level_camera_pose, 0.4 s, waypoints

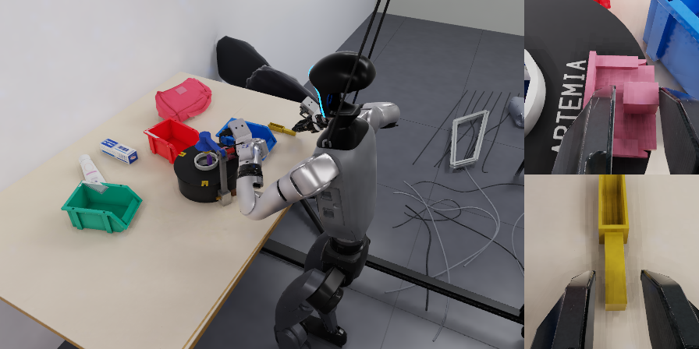R 125 844 1290, -76 50 42, 49 -1 87, 22. L -87 776 1065, -48 51 72, 83 0 55, 21. Camera 881, 0 64 77, 100 0 0
R531711572424550542549499587022 L478694516452551572583500555021

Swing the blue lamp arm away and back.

R503690557412547509509498600060 L475673519453545576586504551056
